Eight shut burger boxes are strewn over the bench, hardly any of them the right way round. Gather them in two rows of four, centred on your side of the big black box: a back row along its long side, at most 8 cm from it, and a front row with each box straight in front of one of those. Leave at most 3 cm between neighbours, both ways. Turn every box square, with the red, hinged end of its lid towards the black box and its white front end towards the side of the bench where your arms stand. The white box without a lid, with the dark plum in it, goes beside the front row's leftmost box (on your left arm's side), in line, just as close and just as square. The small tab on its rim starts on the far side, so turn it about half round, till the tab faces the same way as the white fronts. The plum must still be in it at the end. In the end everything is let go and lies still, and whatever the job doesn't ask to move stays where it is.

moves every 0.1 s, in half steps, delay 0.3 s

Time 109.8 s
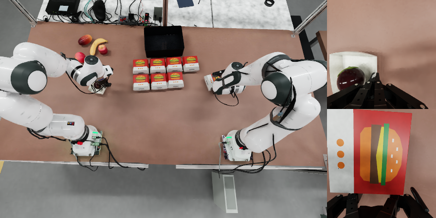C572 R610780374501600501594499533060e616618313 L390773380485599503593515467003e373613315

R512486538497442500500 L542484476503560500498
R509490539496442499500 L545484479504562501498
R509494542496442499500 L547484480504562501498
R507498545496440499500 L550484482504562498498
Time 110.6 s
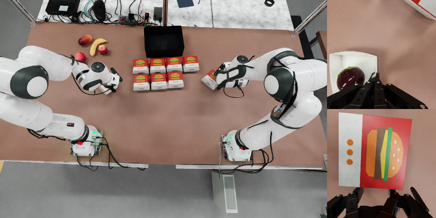C572 R615777385499600502561499579060e620618316 L404773376491599510560514421003e376613313

R494502548494444498500 L556490491503560500498
R496502536496458499500 L544492495503544500498
R494502532496462499500 L542494501503540500498
R493500527497464498500 L538494506503536500498
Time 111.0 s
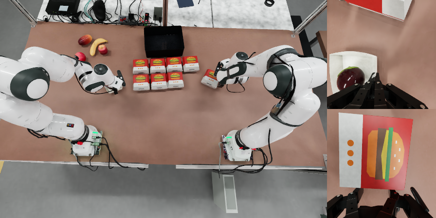C572 R616777391499600502536498593060e621620320 L412772374494599513536514408003e377613313

R491500526497466498500 L540496507502536497498
R492498524497470498500 L537498507501532498498
R493498522495472496500 L529500504500522497498
R493498522495472496500 L522502504500514497498
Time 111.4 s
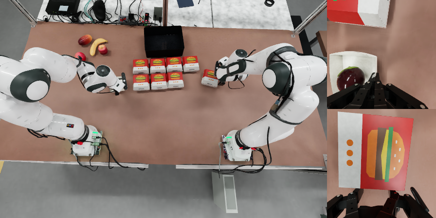C572 R615778396499600502518498598060e622621322 L417771373496599514518515403003e378613312

R491498523497472498500 L516502505500510497498
R491498523497470498500 L513500502500508497498
R493498520496474499500 L512500504500506497498
R497498515496482499500 L512500504500506497498
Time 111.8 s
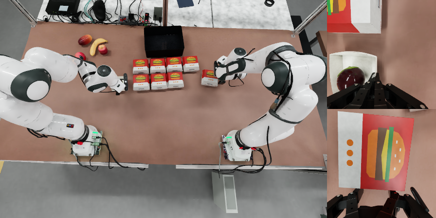C572 R614778399499600502506498600060e622622324 L419771374497599515510515402003e378613313

R498498509497490498500 L512500504
R498498506497494498500 L512500504
R499498504497494498500 L512500504
R499496504497496498500 L512500504
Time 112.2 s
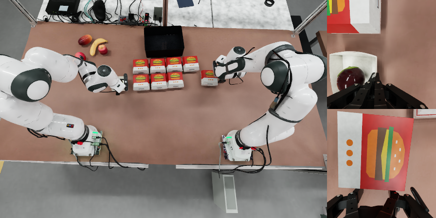C572 R613778401499600502496498600060e622623325 L420771374497599515509515402003e378613313

R499496504497496498500 L510500503
R499496504497496498500 L507500500
R499496504497496498500
R499496504497496498500
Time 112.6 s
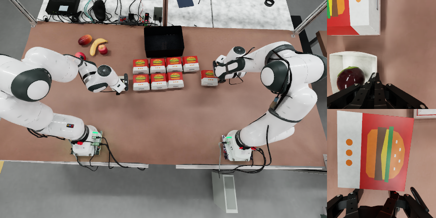C572 R613778401499600502495498600060e622623325 L420771374498599515507515401003e378613313

R499496504
R499498504
hold
hold
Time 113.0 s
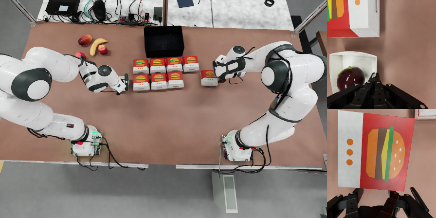C572 R613778401499600501493499600060e622623325 L421771374499599515506515401003e379613313

hold
hold
hold
hold
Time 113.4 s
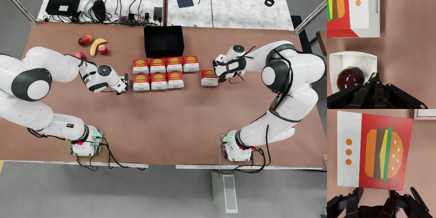C572 R613777402500600500493500600060e623623326 L421771374499599515506515401003e379613313

hold
hold
R482500501 L511500498
R465500504500504500500 L521500498
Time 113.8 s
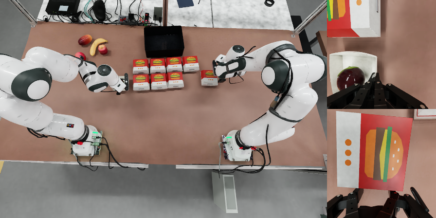C572 R613777402500600500494500600060e623623326 L421771374499599515507515401003e379613313

R439500505 L528504499
R422500508500498500500 L533508499
R408502504 L526512502
R400502501498494499500 L519516501
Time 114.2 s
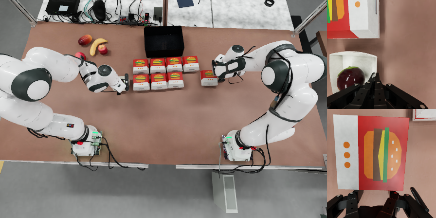C572 R611777402500600500495500600060e622624326 L422771374499599515506515401003e379613314

R420502501 L512514501
R420502498 L508514503
R420502498 L505512506
R438502497 L504508508
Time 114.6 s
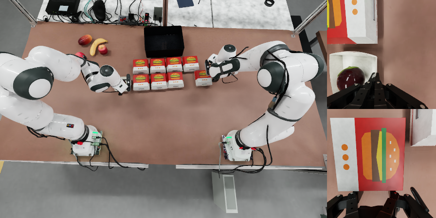C572 R599777402500600500494500600060e618625326 L425772373500599514505514401003e379614316

R436502495 L504508508
R439502495 L505508506
R445500497 L504508505
R450500498 L504508505
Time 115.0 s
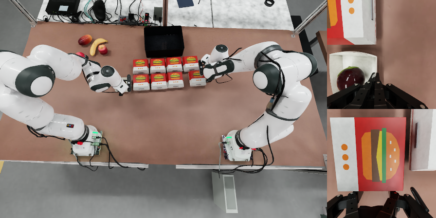C572 R588777402500600500493500600060e615626327 L425774373500599513506513401003e380615318

R467500498 L504508505503498502522
R480500500 L504508505503496502522
R492500501 L504508505502496501522
R494500501 L504506505502498501509
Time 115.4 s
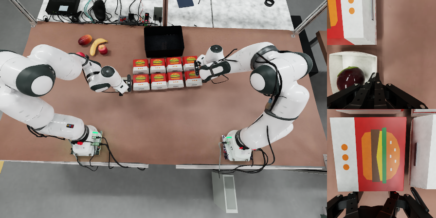C572 R580777401500600500493500600060e612627327 L425774373500599514506514401003e380615318

R496500499 L502504507
R496500499 L501502506
R496500499 L501502506
R496500499 L501502506
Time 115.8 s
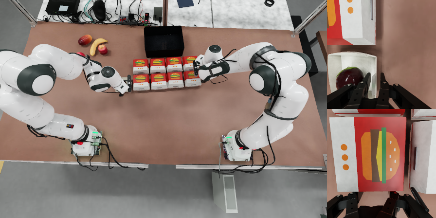C572 R579778401500600499493501600060e611627327 L426775373500599514506514401025e380615319

R496500499 L501502506
R496500499 L501502506
R497500500 L501502506
R502470501 L502500504
R509440502 L503500502
R512428501
R516404499 L502490501
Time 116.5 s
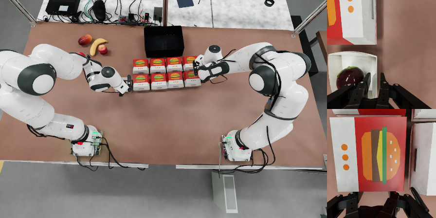C572 R578778401500600499492501600060e611627327 L425775374499599514506514401025e380615319

R519390494 L501482498
R522380491 L500472497
R520402490 L498472496
R520414483 L493446492
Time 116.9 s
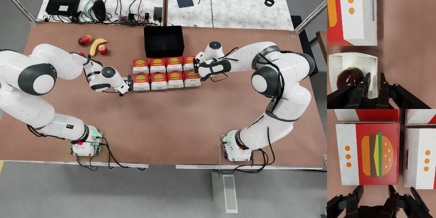C572 R578771402500600499493501600060e613624324 L426775374499599515506515401025e380615319

R521424475 L487424488
R523414465502500501508 L480398480504502505500
R526398457502500501508 L472380474505502506500
R530376450502500501513 L466378472502502507516
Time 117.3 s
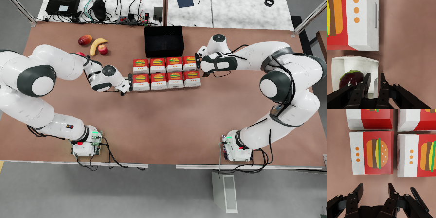C572 R579757403500600499493501600060e616619316 L429773374501599513508513401025e380614316

R531360444502500501506 L467384474496502505516
R538370428503500502510 L471376476492502504532
R544388416503500502505 L475368479489502502520
R544428413503500502510 L485380484488502499532
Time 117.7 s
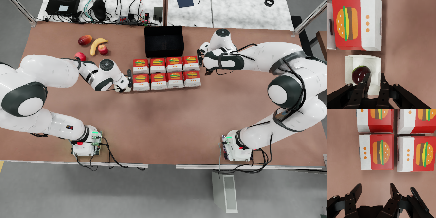C572 R580745400501600499493501600071e620615308 L429758374500599513508513401031e379610300

R542462419502500501506 L493400485490504497519
R535486432502498501505 L497426483490504497515
R530496443 L499448482490504497500
R524496453 L499460482490504497500
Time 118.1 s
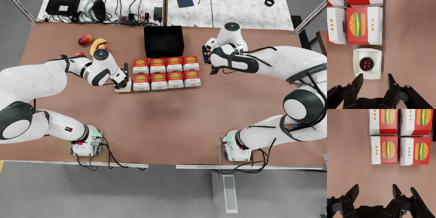C572 R584730392500600499494501600082e626611294 L426741373498600509508509401064e373609284

R519494467 L500472483491504496500
R517492470503500502506 L500474483491504496517
R516490472503500502506 L501474481491504496517
R517490470503500502505 L501470481491504496516
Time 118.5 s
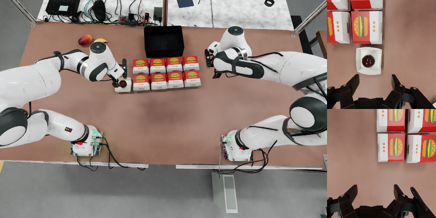C572 R586730386501600498494502600084e629610289 L426734373498600506508507401074e371609280

R518490469 L501468481491502496500
R518490469 L501466481491502496500
R516488472 L501472481491504496500
R515488476 L503478480494504495500
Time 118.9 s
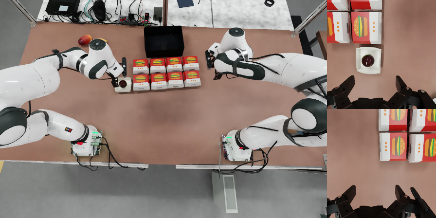C572 R587730384501600498494502600090e629609287 L426732373498600504508504400090e370609280

R511490481 L503484480494504495500
R512490484 L503486480494504495500
R512492484 L501486478494504495500
R512490484 L503486480495504496500
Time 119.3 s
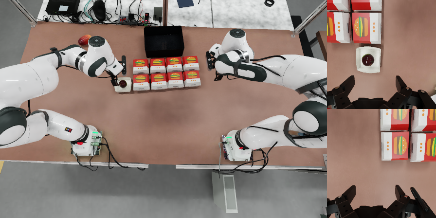C572 R588730383501600498494502600090e630609285 L426730373498600502509503400090e370609280

R512490484 L503486480495504496500
R511490485 L503488480495504496500
R511490485 L501488481495504496500
R511490485 L501488481495504496500
R511490485 L501488481495504496500
R511490485 L501488481495504496500
R511492485 L501488481495504496500
R508494489 L499488484
R505496494 L498490489
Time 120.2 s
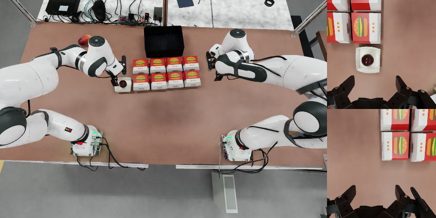C572 R588729382501600498494502600090e630609285 L426730373498600502508502400090e370609280

L499494494
L498498496
R499502504 L498502496
R499504504 L498502496
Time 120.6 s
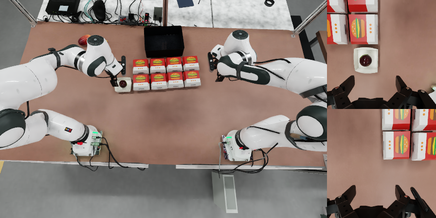C572 R589728380500600499494501600090e632609281 L426728371499600500507500400090e369609278

R499504504 L498502496
R499504504 L498502496
R499502504 L498502496
R498502506 L498502496
R499502504
R499502504
R499502504
R499502504
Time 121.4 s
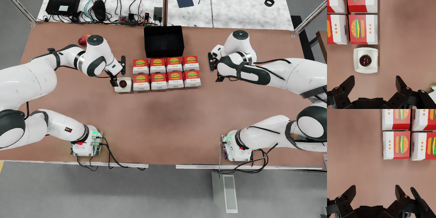C572 R589728380500600499494501600090e632609281 L426728371499600500507500400090e369610278

R499502504
R499502504
R499502502
hold
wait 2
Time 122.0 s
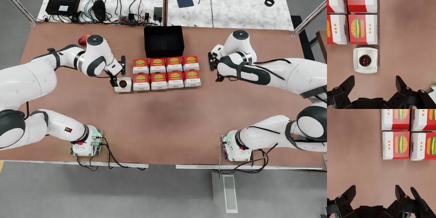C572 R589728380500600500494500600090e632609281 L426728371499600500507500400090e369610278

hold
hold
hold
hold
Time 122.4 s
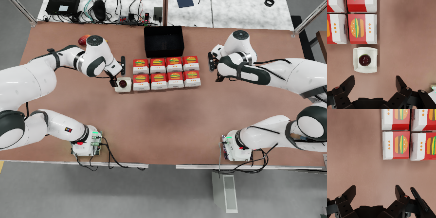C572 R589728380500600500494500600090e632609281 L426728370499600500507500400090e369610277

done
